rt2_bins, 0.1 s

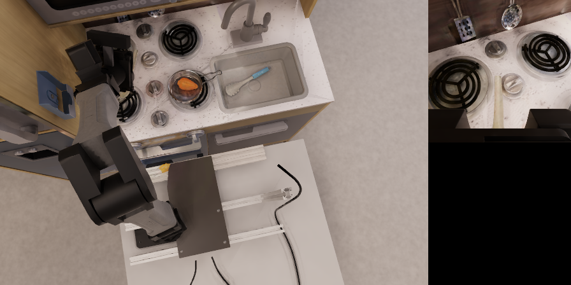R 424 45 121, 66 -26 -71, -37 -93 0, 19. Camera 24 -116 901, 21 -4 -98, -20 -98 0

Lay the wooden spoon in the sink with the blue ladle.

0 127 128 129 128 128 128 255
